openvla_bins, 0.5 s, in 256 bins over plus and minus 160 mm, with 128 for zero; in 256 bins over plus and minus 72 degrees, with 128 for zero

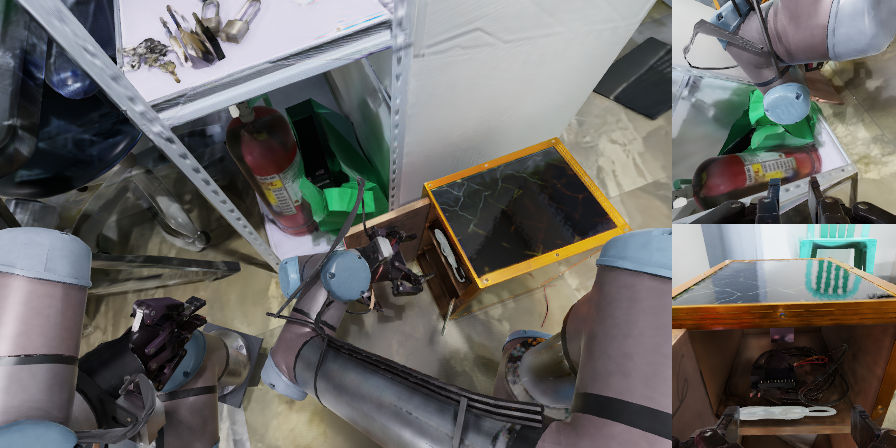R 192 71 744, 89 -8 46, 29 87 -41, 88. L -208 131 496, 35 -32 88, -12 92 38, 26. Camera 1061, -13 -42 -90

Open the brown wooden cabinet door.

147 127 135 130 139 115 255 128 128 128 128 128 128 73
